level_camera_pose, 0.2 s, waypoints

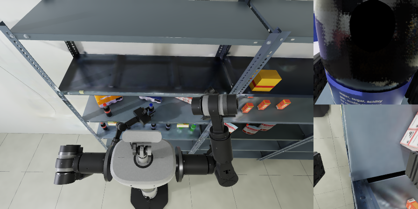R 374 967 591, -2 96 28, 3 -28 96, 80. L -18 1047 665, 78 7 63, 63 0 -78, 58. Camera 1503, 2 82 57, 100 -2 0
R594742398498596528503472596080 L496762416578507563563500422058

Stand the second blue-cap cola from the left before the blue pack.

L496762416578508563563500422070
